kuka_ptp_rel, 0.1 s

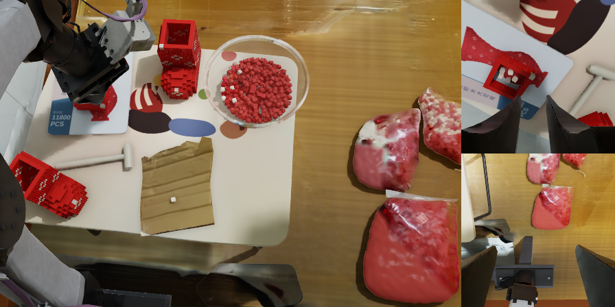R joints -10 85 111 -88 -5 -10, 273 -273 323, 47 0 -88, 1 -100 1, 87. L joints 9 107 80 -56 14 64, 354 276 82, 16 -21 -96, -83 -55 -1, 27. Camera 50 -4 737, 30 7 -95, 8 -100 -4

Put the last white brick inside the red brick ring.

R: GRIP(87.0)
L: PTP_REL {A1 -3.54, A2 -3.99, A3 -4.82, A4 0.72, A5 -0.20, A6 -1.91}
L: GRIP(27.7)
